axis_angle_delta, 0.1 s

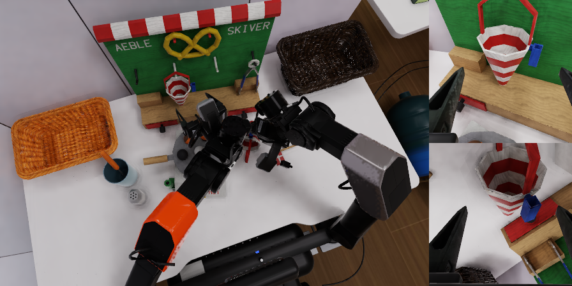R 344 -181 83, 26 27 -93, 55 75 37, 84. L 460 -15 168, 95 25 -20, 24 -97 -8, 92. Camera 158 28 845, 26 -9 -96, -33 -95 0

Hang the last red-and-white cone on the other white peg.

right position: 0.0 0.0 0.0; rotation: 0.68 -0.62 -0.38 0.1; gripper: 8.5
left position: 0.1 0.1 -0.2; rotation: 0.62 0.69 0.37 0.5; gripper: 9.2
